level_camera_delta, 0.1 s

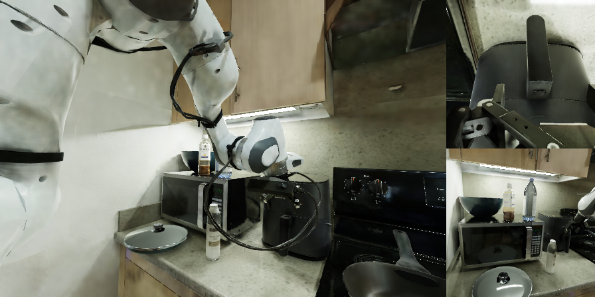R 215 183 647, 28 87 40, -82 0 58, 88. Camera 377, 0 -5 100, 100 -2 0

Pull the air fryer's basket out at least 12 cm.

R503500504501500499501
